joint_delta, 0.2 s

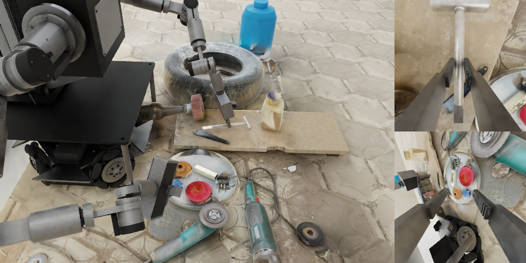R joints 112 -29 -126 -98 100 55 30, 310 -290 201, 25 67 -70, -24 -66 -71, 46. L joints 13 89 31 -70 -69 58 -101, 481 157 98, 26 7 -96, 29 -96 1, 16. Camera 418 -939 970, -5 76 -64, 100 7 0

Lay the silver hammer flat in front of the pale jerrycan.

R500500500500500500500499 L501499500502501496515484
